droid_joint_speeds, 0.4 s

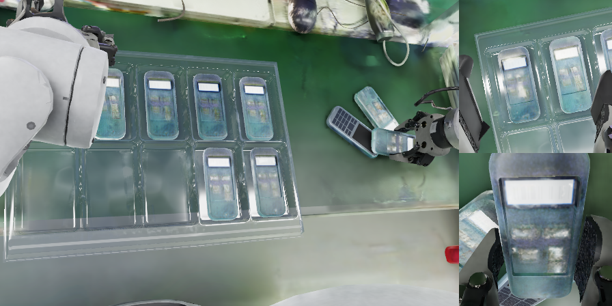R joints 39 -33 -80 -92 136 26 -14, 383 -450 23, 16 -1 -99, -98 14 -16, 54. L joints 58 -50 -60 -125 55 35 -76, 464 182 206, 67 -12 -73, -18 -98 0, 77. Camera 146 190 704, 29 -35 -89, -11 -94 33

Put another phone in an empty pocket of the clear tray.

[0.28, 0.06, -0.09, -0.11, 0.02, 0.13, -0.09, 0.89, 0.00, 0.00, 0.00, 0.00, 0.00, 0.00, 0.00, 0.37]
